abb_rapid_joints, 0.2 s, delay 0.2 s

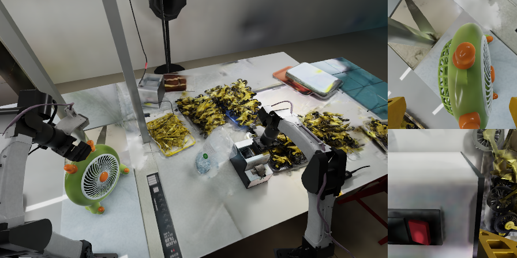R joints 12 125 115 -78 0 -7, 422 -306 112, 4 2 -100, 33 -95 -1, 31. L joints 7 90 115 -93 4 35, 305 428 322, 40 -1 -92, -44 -88 -18, 94. Camera -78 44 852, 65 -4 -76, -2 -100 3
T_ROB_R: MoveAbsJ [12.1,124.8,115.1,-78.1,-0.4,-6.7], vmax, fine, tool0;
T_ROB_R: g_MoveTo 31.3;
T_ROB_L: MoveAbsJ [7.3,89.6,115.3,-93.1,3.6,35.3], vmax, fine, tool0;
T_ROB_L: g_MoveTo 93.6;

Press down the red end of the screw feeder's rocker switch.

T_ROB_R: MoveAbsJ [12.2,127.0,132.7,-91.0,0.1,-6.7], vmax, fine, tool0;
T_ROB_R: g_MoveTo 30.9;
T_ROB_L: g_MoveTo 94.0;
